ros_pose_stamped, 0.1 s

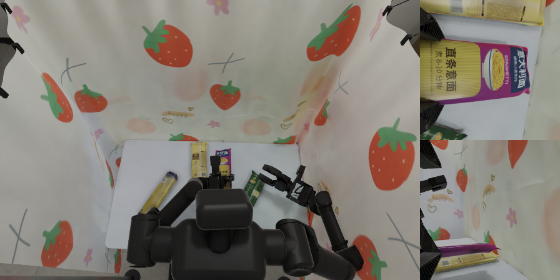R 388 -193 194, 50 87 1, 1 0 -100, 108. L 386 -33 83, 49 -21 -85, 0 -97 24, 78. Camera -83 27 1333, 48 1 -88, 4 -100 1
right_pose: {position: {x: 0.3884, y: -0.1933, z: 0.1936}, orientation: {x: -0.682, y: 0.179, z: -0.183, w: 0.685}}
right_gripper: {position: 0.1078}
left_pose: {position: {x: 0.3862, y: -0.0331, z: 0.0831}, orientation: {x: 0.960, y: 0.033, z: 0.252, w: 0.117}}
left_gripper: {position: 0.0776}

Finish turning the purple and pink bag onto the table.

right_pose: {position: {x: 0.3883, y: -0.2023, z: 0.1901}, orientation: {x: -0.685, y: 0.181, z: -0.184, w: 0.681}}
left_pose: {position: {x: 0.3909, y: -0.0404, z: 0.0645}, orientation: {x: 0.965, y: 0.007, z: 0.261, w: 0.036}}
left_gripper: {position: 0.0609}
